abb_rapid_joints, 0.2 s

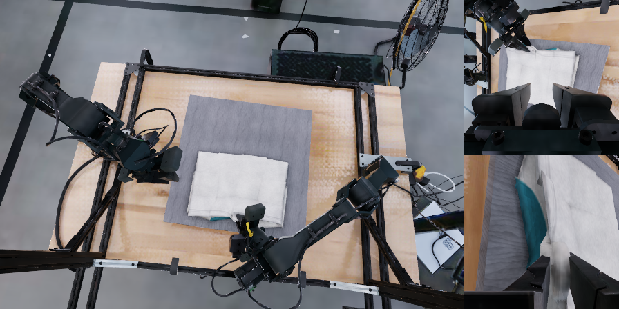R joints 40 139 124 -70 51 27, -204 -3 130, 58 54 -62, 74 -3 67, 12. L joints -29 74 86 -66 -6 -120, -145 180 308, -19 -56 -80, -11 83 -55, 27. Camera -305 20 1022, 32 2 -95, 9 -100 1
T_ROB_R: MoveAbsJ [40.3,138.9,123.5,-70.1,51.1,26.6], vmax, fine, tool0;
T_ROB_R: g_MoveTo 11.7;
T_ROB_L: MoveAbsJ [-28.6,74.0,86.4,-66.5,-6.1,-120.4], vmax, fine, tool0;
T_ROB_L: g_MoveTo 27.2;

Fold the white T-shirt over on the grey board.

T_ROB_R: MoveAbsJ [40.6,139.3,123.1,-69.3,51.1,27.2], vmax, fine, tool0;
T_ROB_R: g_MoveTo 0.0;
T_ROB_L: g_MoveTo 27.7;
